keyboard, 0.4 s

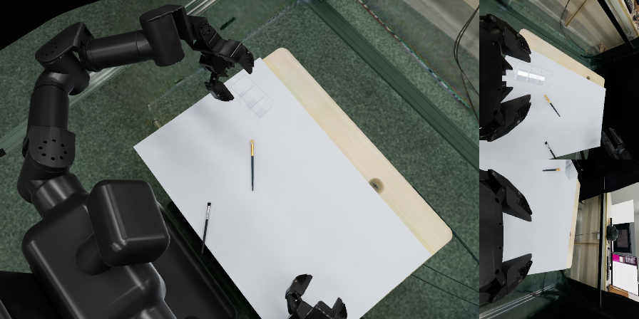R 234 1235 18, 49 60 63, 78 1 -62, 82. L 17 1178 557, 52 81 -27, -55 7 -83, 82. Camera 1325, 0 96 28, 100 0 0

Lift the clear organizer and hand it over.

L> d4 f9 w4 i2 e11 j7
